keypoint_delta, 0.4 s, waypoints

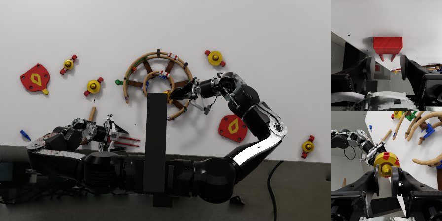R 30 1391 263, -86 48 -21, 36 83 43, 16. L -154 1546 119, 78 61 -13, 16 1 99, 49. Camera 1560, 0 99 15, 100 0 0

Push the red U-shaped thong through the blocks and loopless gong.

R500500500506514507494487493 L502510499502497505501497496
